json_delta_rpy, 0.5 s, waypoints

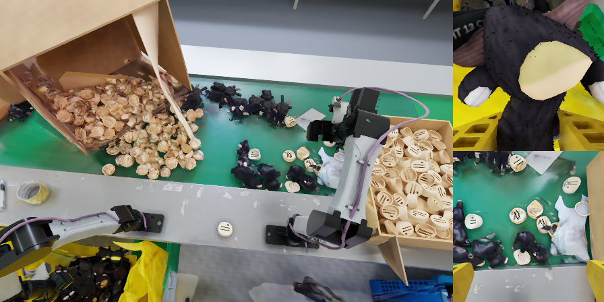R 276 -350 308, 47 -2 -88, -2 -100 1, 94. L -246 543 -83, 3 -4 -100, 82 -58 5, 39. Camera -164 -44 939, 48 3 -88, 9 -100 2

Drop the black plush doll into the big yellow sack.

{"left": {"position": {"x": -3.2, "y": 3.3, "z": -130.0}, "rotation": {"roll": 1.9, "pitch": 1.4, "yaw": 0.0}, "grip": 0.00}}
